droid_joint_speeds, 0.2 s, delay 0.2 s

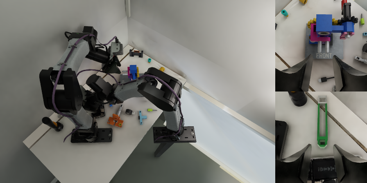R joints 65 107 56 16 -28 -17, 132 248 59, -13 86 -50, 99 14 -2, 43. L joints -4 91 75 -65 55 80, 290 66 176, 3 -82 -57, -100 -3 -1, 40. Camera -192 -8 837, 47 -2 -88, -2 -100 1

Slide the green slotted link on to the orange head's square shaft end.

[0.05, 0.27, 0.04, 0.24, 0.04, 0.05, 0.50, 0.00, 0.00, 0.00, 0.00, 0.00, 0.00, 0.54]
